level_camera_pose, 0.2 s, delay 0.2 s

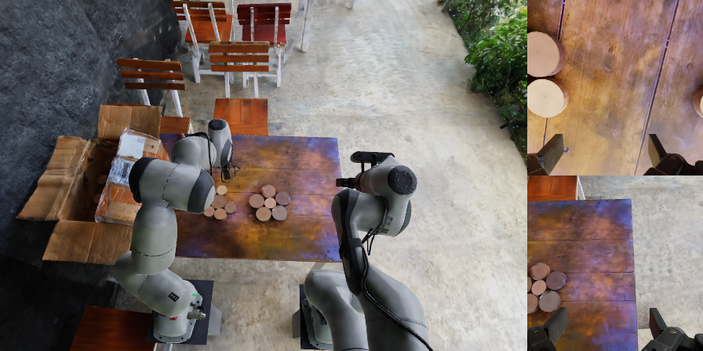R 329 892 487, 2 89 46, 100 -1 -4, 87. L -163 1216 733, 0 100 3, -19 -3 98, 88. Camera 1277, 1 86 50, 100 -1 0
R582723372502589546600499496087 L459804433500600503481497598088

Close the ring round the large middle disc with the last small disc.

R582723372502589546600499496088 L457808451500600500478500598088
